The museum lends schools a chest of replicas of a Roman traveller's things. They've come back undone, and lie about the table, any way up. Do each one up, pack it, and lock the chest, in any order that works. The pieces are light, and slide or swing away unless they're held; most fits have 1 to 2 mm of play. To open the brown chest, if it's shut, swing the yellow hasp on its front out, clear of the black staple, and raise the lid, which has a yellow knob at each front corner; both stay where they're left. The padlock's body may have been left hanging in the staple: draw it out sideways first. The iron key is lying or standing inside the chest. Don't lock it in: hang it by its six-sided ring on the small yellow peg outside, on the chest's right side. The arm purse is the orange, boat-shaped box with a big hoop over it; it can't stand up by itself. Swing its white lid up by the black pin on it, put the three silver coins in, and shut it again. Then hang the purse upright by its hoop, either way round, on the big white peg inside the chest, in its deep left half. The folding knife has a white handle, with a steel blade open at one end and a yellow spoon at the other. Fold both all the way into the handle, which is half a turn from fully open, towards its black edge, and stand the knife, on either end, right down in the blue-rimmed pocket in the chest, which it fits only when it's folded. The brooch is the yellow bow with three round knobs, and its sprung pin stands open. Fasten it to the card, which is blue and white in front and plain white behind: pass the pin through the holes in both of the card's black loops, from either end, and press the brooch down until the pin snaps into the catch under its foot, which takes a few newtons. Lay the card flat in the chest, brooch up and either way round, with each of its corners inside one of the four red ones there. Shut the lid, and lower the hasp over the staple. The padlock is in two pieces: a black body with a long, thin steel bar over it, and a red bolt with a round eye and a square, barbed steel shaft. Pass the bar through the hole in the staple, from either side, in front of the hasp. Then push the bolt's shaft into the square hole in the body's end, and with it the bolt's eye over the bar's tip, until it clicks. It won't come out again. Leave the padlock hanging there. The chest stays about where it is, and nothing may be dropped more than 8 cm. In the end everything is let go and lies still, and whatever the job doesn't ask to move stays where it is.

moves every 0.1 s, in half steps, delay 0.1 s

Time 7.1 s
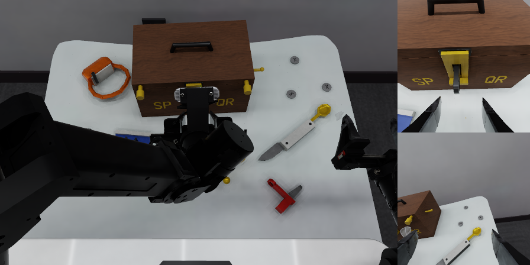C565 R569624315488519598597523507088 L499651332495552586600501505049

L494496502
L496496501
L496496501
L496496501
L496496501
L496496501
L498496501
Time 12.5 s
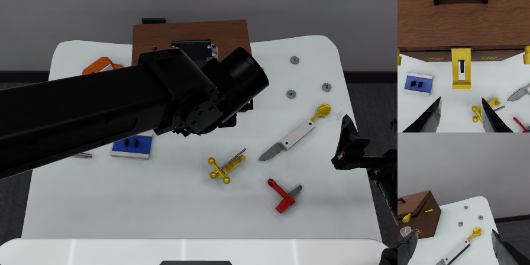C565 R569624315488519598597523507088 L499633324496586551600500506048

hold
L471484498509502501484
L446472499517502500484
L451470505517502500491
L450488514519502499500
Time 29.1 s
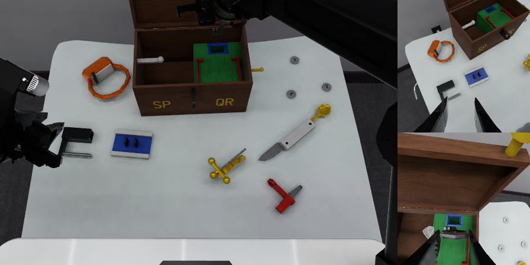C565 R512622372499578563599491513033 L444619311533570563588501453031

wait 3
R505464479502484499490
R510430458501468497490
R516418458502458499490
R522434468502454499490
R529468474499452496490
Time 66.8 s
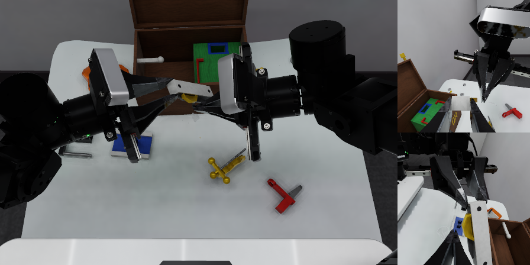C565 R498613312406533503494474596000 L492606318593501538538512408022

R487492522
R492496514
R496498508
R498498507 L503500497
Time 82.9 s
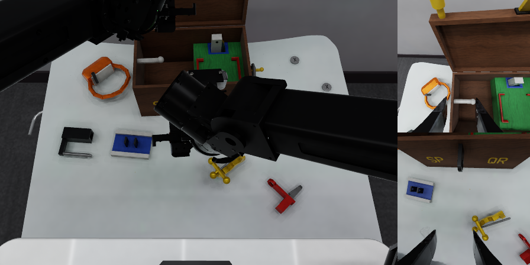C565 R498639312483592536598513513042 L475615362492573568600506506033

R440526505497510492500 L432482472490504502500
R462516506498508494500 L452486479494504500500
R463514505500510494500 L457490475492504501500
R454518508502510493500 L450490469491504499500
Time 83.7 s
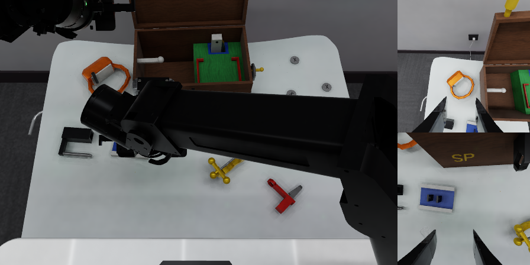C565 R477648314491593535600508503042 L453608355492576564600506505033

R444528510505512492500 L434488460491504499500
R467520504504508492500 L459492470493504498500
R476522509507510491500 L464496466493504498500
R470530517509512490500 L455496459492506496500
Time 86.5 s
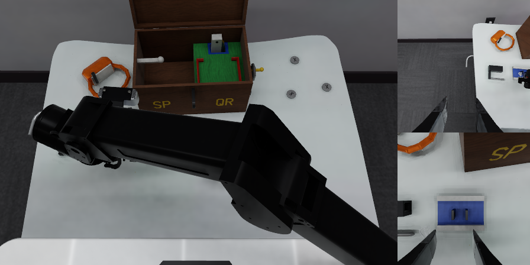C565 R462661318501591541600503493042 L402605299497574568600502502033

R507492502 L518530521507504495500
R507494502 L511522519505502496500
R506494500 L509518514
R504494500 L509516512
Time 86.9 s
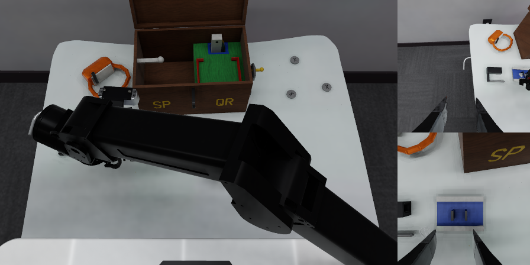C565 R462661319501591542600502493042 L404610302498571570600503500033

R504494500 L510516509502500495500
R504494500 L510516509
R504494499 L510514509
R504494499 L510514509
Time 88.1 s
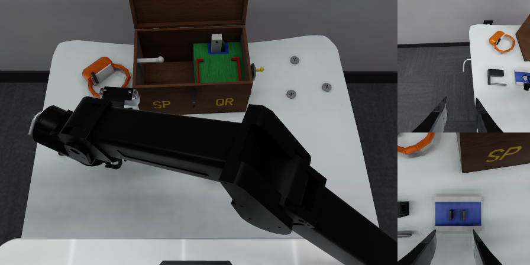C565 R463661319502591542600501493042 L404613304497571571600503501033

R500496500 L509504501
R500496500 L509504501
R498496501 L508504499
R498494501 L508504499
R498494501 L509504501
L509504501
R500496500 L508504499
R500496500 L508504499
R500514511490500502500 L509504501
R501532521481500501500 L509504501
R503542520480500499500 L508504499
R509546512486500497500 L508504499
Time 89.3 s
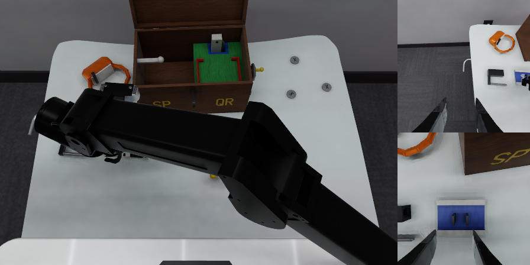C565 R463664322502593537600501491042 L404613304497571571600503501033

R501536502491498499500 L509504501
R497532503 L509504501
R498522505496498501470 L508504499
R499514503498498501470 L508502499
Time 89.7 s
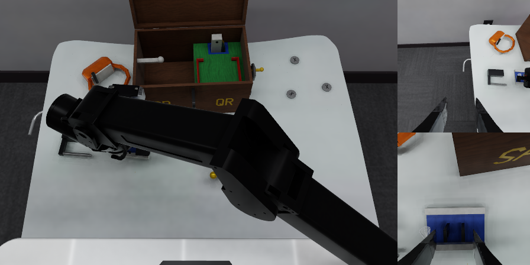C565 R463669323503594534600500491030 L404613304497571571600503501033

R499508496498498501483 L509504501
R497508497498498501489 L509504501500502496500
R497508497498498501489 L508504499
R499508496498498501489 L508502499
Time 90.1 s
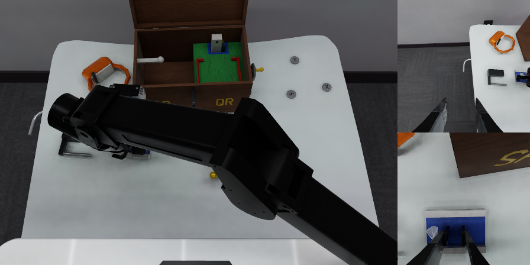C565 R463669324503594534600500491025 L404613304497570571600504501033

R499486496 L509502501500502494500
R499464496 L509504501500502494500
R499444496 L509504501500502494500
R497432497 L509502501500502494500
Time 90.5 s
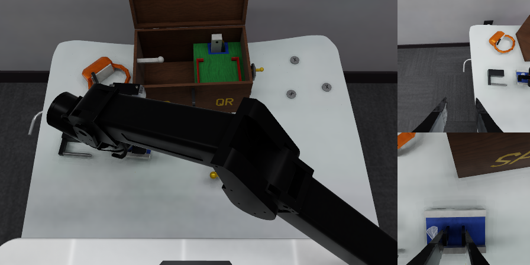C565 R463664323504594534600499491025 L404613304497570571600504501033

R499456496 L509502501500502494500
R500482496 L509502501500502494500
R500498496 L509502501500502494500
R499498496 L509502501500502494500
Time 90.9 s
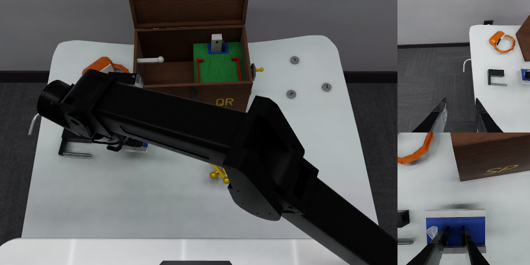C565 R463659323503594534600500491025 L404614304497570571600503501033

R497498497 L509502501
R497498497 L506502500
R497498497 L504502499
R497498497 L504502499
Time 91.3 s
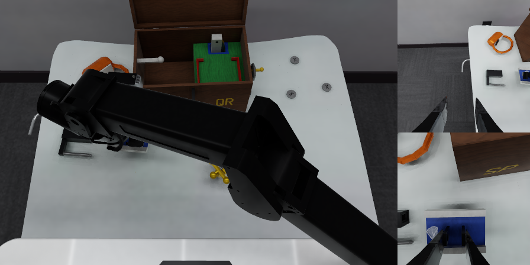C565 R463659323503594534600500492025 L405614304499570571600502500033

R497498497 L504502499
L504502499
hold
hold
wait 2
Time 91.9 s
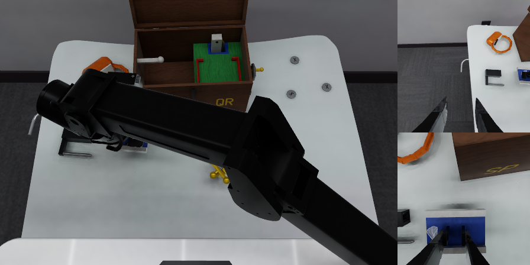C565 R463659323503594534600500492025 L405614304499570571600501500033

hold
hold
R507454495
R514408493498498501490
R532380505498496501490
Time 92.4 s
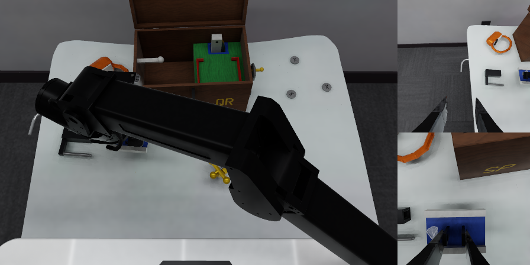C565 R464652322503594533600500492025 L405614304499570571600501500033

R546380519
R565404538497496497490
R576416551497494497490
R571438553499494498490
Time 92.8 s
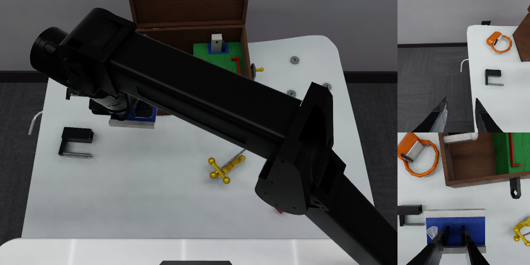C565 R474631328501595532600501495025 L405614304499570571600501500033

R562454547
R554468542499494498490
R534480528
R540486532
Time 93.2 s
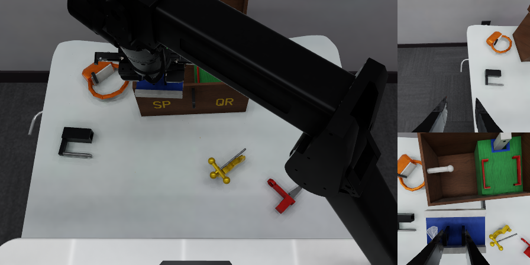C565 R484624337501595532600500497025 L405614304499570571600501500033

R546488538501494502490
R555488552
R539490543
R535504538503496501490
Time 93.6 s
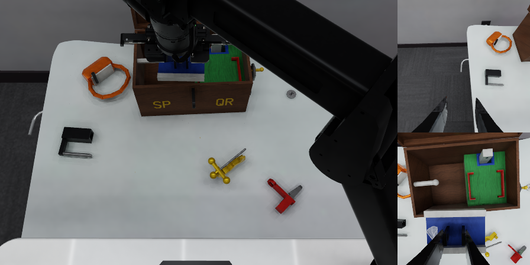C565 R494622345501595532600500498025 L405614304499570571600501500033

R540516539501494502490
R552518553503494501490
R537508542
R527522533503496503490
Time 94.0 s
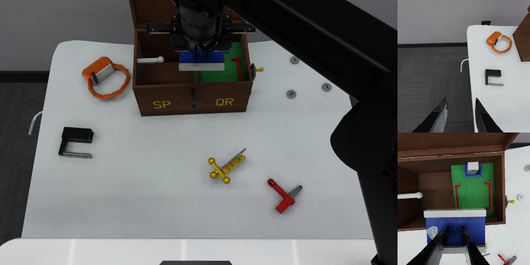C565 R503625352501595532600499501025 L405614304499570571600501500033

R526540529503494503490
R534550539503496503490
R523532534505498502490
R508528523506498504490
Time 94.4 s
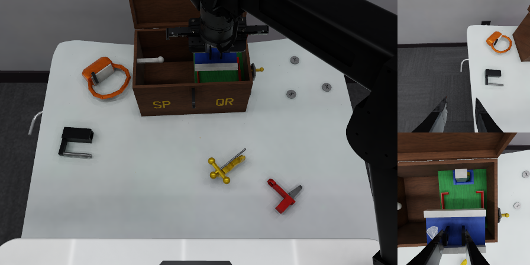C565 R509634356500595532600499503025 L405614304499570571600501500033

R500532513504496505490
R502534512
R503526514
R502520512
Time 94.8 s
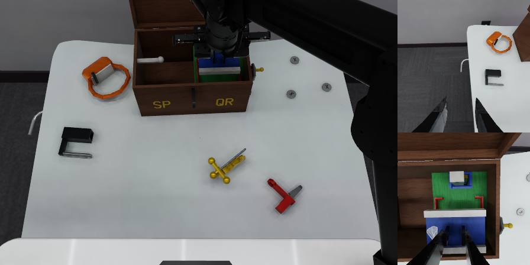C565 R510639357498594533600500505025 L405614304499570571600501500033

R501520508
R501518508503500501490
R501518508
R503520508
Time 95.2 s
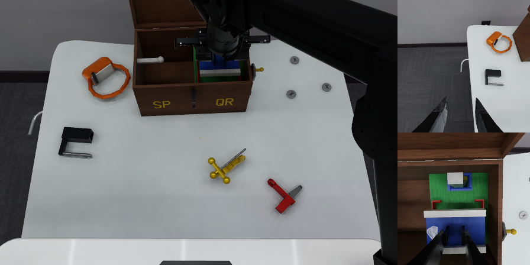C565 R510642358498594534600501505025 L405614304499570571600501500033

R505520507
R503516508
R500510506
R500508504
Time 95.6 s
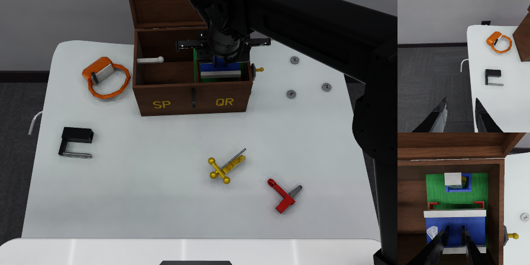C565 R510643359498594534600501505025 L405614304499570571600501500033

R501508504
R501508504
R501506502
R499504503
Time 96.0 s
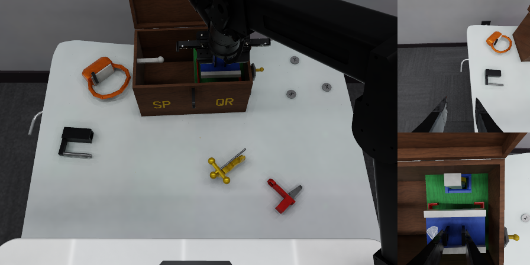C565 R510644359498594534600500505025 L405614304499570571600501500033

R499504503
R499504503
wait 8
R499512498
R499520498500498500490
R499520498
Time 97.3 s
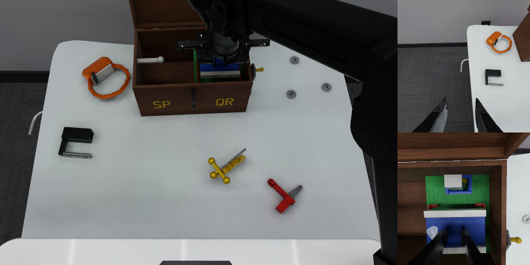C565 R510646359497594535600501505025 L405614304499570571600501500033

R499518498
R500516500
R501516497
R501516497
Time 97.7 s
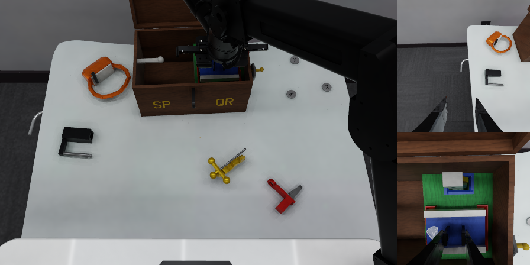C565 R510649359497594535600501505025 L405614304499570571600501500033

R501516497
R499514498
R501508497
R502504499
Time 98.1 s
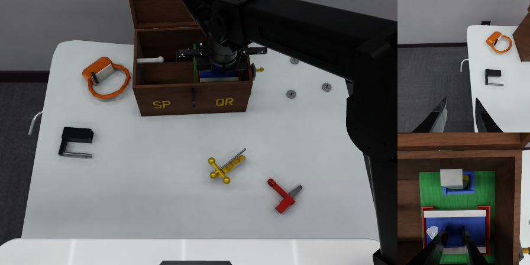C565 R510651359497594534600501505025 L405614304499570571600501500033

hold
hold
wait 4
R501502497499500498514
R501502497499500498513
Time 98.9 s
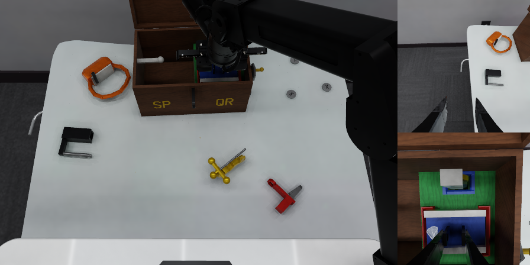C565 R510651359497594534600501506027 L405614304499570571600501500033

R502502499500500500509
hold
hold
hold
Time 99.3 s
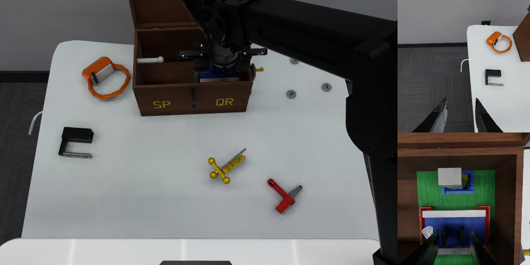C565 R510651359497594534600501506036 L405614304499570571600501500033

R499466492
R501436485
R500404477500504500494
R501390474498510501494
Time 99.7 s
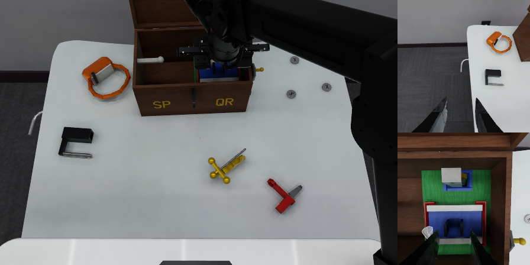C565 R510642357497594534600501506034 L405614304499570571600501500033

R508392459492520501500
R514394446488530502500
R519418431484538504500
R522440421484542504500
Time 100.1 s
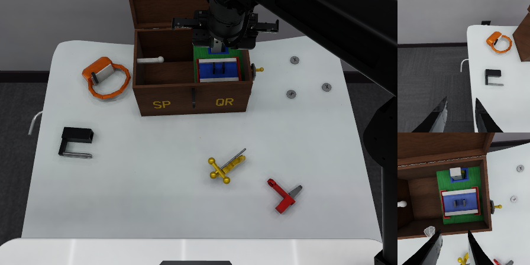C565 R510623350499595530599504490031 L405614304499570571600501500033

R521472418482544504500
R519490418484544508500
R518512421484544508500
R515524424484544508500
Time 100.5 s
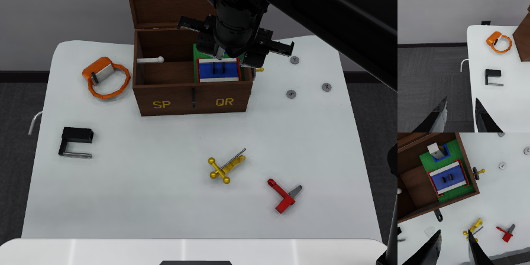C565 R514620336502598520593505465031 L405614304499570571600501500033

R507518450489530506500
R506524457492528507500
R508536452492532507500
R506536453491528505500
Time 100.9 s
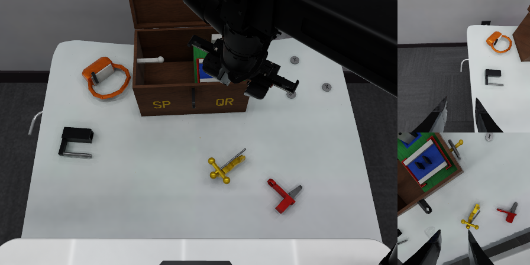C565 R517627326503599512585504447031 L405614304499570571600501500033

R502542459491528505500
R504552460491528505500
R506560457491528505500
R502562465494526507500
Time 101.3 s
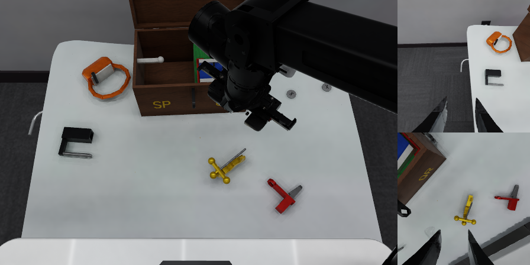C565 R518637318502600506575502434031 L405614304499570571600501500033

R499566475494524507500
R499564479494522507500
R499546485495516504500
R498542490496512501500
